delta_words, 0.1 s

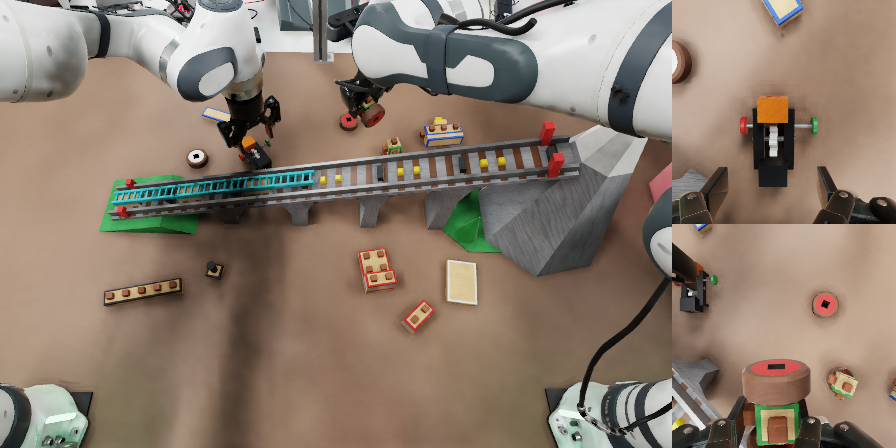R 71 622 579, -14 99 8, 80 7 59, 43. L -170 759 593, 0 100 -1, 80 0 60, 74. Camera 847, 2 89 45, 100 -3 0

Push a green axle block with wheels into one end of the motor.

R left 10 up 73 near 66 tipaway 6 ccw 19 tipleft 10 close 40 L right 12 up 78 near 23 tipnear 9 ccw 10 tipright 8
